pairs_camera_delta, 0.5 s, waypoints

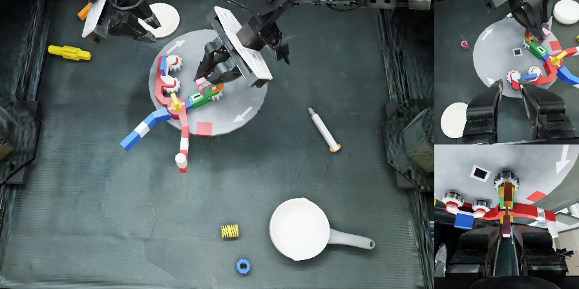R -27 -110 667, -62 53 58, 45 84 -29, 9. L -116 -205 677, 73 35 58, -19 93 -32, 21. Camera 776, 0 -33 -95

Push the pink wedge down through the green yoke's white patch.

R: position x=-4 y=+3 z=-4 rotation rx=+0.0 ry=-0.8 rz=-0.2 grip=-9 | L: position x=+0 y=+0 z=+0 rotation rx=-0.1 ry=+0.0 rz=+0.0 grip=-1
